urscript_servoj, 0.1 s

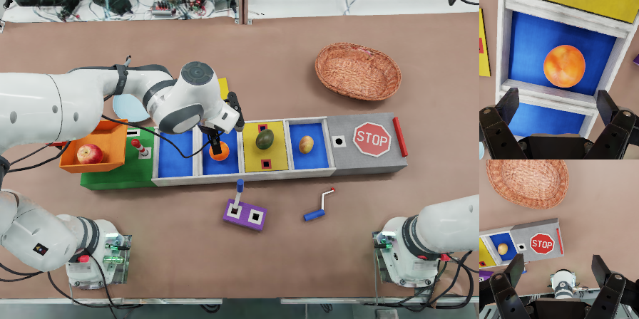R joints 1 0 -6 -87 1 82 4, 529 -562 483, -11 0 -99, -12 -99 1, 85. L joints -33 4 -22 -131 3 136 19, 306 112 172, 0 0 -100, -96 -27 0, 85. Camera -80 9 1036, 34 2 -94, -1 -100 -2
servoj([0.0150, 0.0009, -0.1045, -1.5172, 0.0138, 1.4305, 0.0666]) # right
rq_move(2) # right
servoj([-0.5705, 0.0770, -0.3830, -2.2911, 0.0478, 2.3743, 0.3245]) # left
rq_move(1) # left

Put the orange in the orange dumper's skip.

rq_move(0) # right
servoj([-0.5815, 0.0936, -0.3919, -2.2708, 0.0519, 2.3672, 0.3107]) # left
rq_move(0) # left
